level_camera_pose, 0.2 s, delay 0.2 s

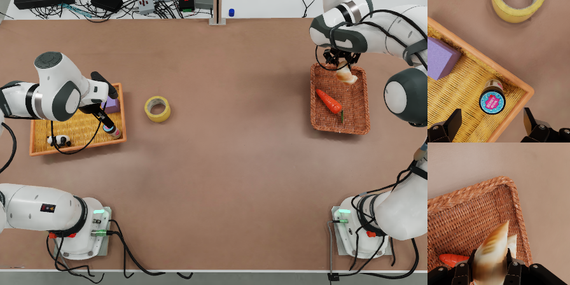R 532 889 649, 45 85 -27, 78 -52 -36, 40. L -430 894 418, 2 100 -3, 73 -3 -68, 82. Camera 1042, -1 94 34, 100 1 0
R633722412545585473578448464040 L392723354502600497573497432082

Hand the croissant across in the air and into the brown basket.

R638742414551581472571441461001 L391722354500600500572500431082
